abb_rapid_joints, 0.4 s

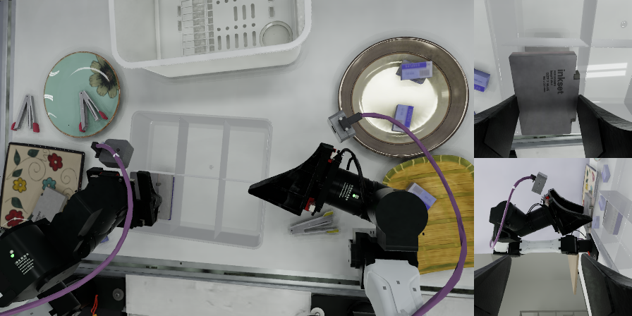R joints 0 85 23 62 -68 91, 268 -133 190, 36 93 0, -1 1 -100, 79. L joints -44 83 61 -48 -15 -37, 231 119 95, 40 -4 -91, -7 -100 1, 61. Camera 298 -197 707, 2 20 -98, 1 -98 -20
T_ROB_R: MoveAbsJ [0.1,85.0,23.0,61.9,-67.6,90.8], vmax, fine, tool0;
T_ROB_R: g_MoveTo 78.7;
T_ROB_L: MoveAbsJ [-44.1,82.9,60.7,-48.5,-14.6,-37.2], vmax, fine, tool0;
T_ROB_L: g_MoveTo 60.5;

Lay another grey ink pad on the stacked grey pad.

T_ROB_R: g_MoveTo 79.0;
T_ROB_L: MoveAbsJ [-43.9,84.2,50.7,-36.5,-13.0,-36.0], vmax, fine, tool0;
T_ROB_L: g_MoveTo 47.2;
